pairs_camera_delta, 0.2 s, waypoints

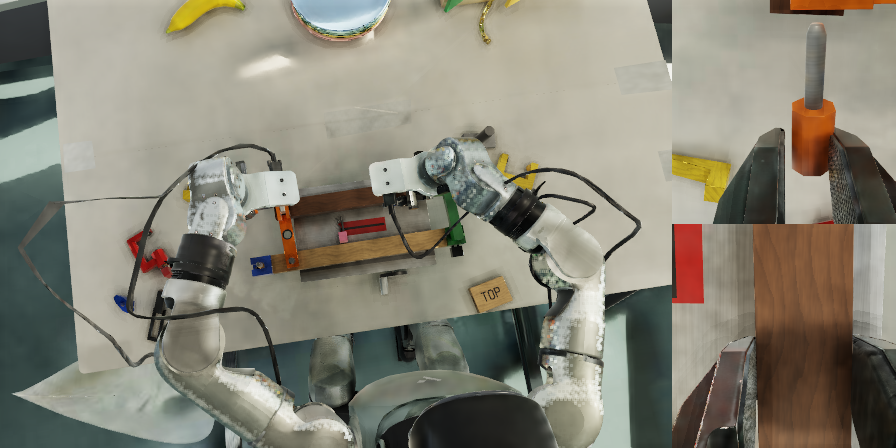R 98 -53 768, -42 20 88, -15 -98 15, 30. L -138 -22 713, 1 15 99, 18 97 -15, 13. Camera 833, 0 -16 -99

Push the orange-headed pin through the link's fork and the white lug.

R: position x=+0 y=+0 z=+0 rotation rx=+0.0 ry=+0.0 rz=-0.1 grip=-30 | L: position x=-2 y=+3 z=+12 rotation rx=-0.2 ry=-0.5 rz=+0.0 grip=-13
